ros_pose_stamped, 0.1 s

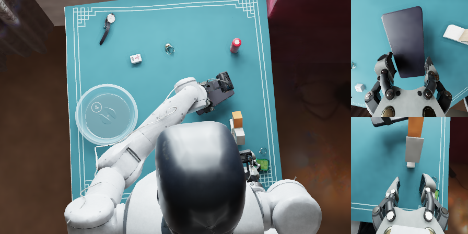R 163 -209 66, 77 6 -63, 12 -99 5, 54. L 383 -108 58, 12 -30 -94, -95 -31 -2, 78. Camera 81 35 1677, 15 -1 -99, -8 -100 0
right_pose: {position: {x: 0.1630, y: -0.2091, z: 0.0658}, orientation: {x: -0.900, y: -0.067, z: -0.430, w: 0.002}}
right_gripper: {position: 0.0535}
left_pose: {position: {x: 0.3833, y: -0.1076, z: 0.0579}, orientation: {x: 0.798, y: -0.579, z: 0.142, w: 0.087}}
left_gripper: {position: 0.0775}

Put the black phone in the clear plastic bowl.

right_pose: {position: {x: 0.1629, y: -0.2092, z: 0.0658}, orientation: {x: -0.900, y: -0.067, z: -0.430, w: 0.002}}
right_gripper: {position: 0.0544}
left_pose: {position: {x: 0.3793, y: -0.0775, z: 0.0708}, orientation: {x: 0.823, y: -0.540, z: 0.151, w: 0.087}}
left_gripper: {position: 0.0368}
